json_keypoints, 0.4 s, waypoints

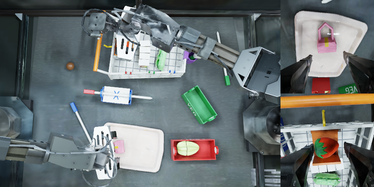R 262 48 132, 5 28 -96, 99 -15 1, 53. L -76 75 63, 2 -18 -98, 99 11 0, 58. Camera 0 1 862, 14 -1 -99, 0 -100 1
{"right": {"points": [255.6, 15.0, 246.8, 225.6, 53.4, 131.2, 297.8, 42.7, 131.9]}, "left": {"points": [-78.3, 97.0, 181.0, -37.3, 79.0, 63.0, -115.0, 70.8, 63.1]}}

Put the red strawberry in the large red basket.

{"right": {"points": [254.9, 16.8, 235.5, 228.9, 52.0, 119.5, 289.9, 43.0, 119.5]}, "left": {"points": [-78.4, 96.8, 181.0, -37.1, 78.9, 63.0, -115.1, 70.8, 63.0]}}
